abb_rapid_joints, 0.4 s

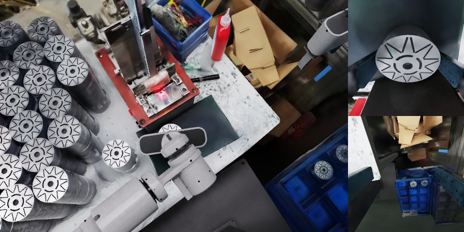R joints -49 56 80 -100 46 132 22, 411 -427 169, 0 1 -100, -3 -100 -1, 94. L joints 28 105 1 -65 -49 76 118, 439 20 29, 25 -10 -96, 36 93 -1, 76. Camera 269 106 863, 26 -15 -96, -49 -87 0
T_ROB_R: MoveAbsJ [-49.1,56.2,79.5,-100.2,46.4,131.7,21.9], vmax, fine, tool0;
T_ROB_R: g_MoveTo 93.9;
T_ROB_L: MoveAbsJ [28.1,104.5,1.2,-64.6,-48.8,75.8,117.8], vmax, fine, tool0;
T_ROB_L: g_MoveTo 76.3;

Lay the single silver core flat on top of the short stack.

T_ROB_R: g_MoveTo 94.0;
T_ROB_L: MoveAbsJ [27.7,104.4,0.9,-65.7,-49.0,76.6,117.3], vmax, fine, tool0;
T_ROB_L: g_MoveTo 35.4;
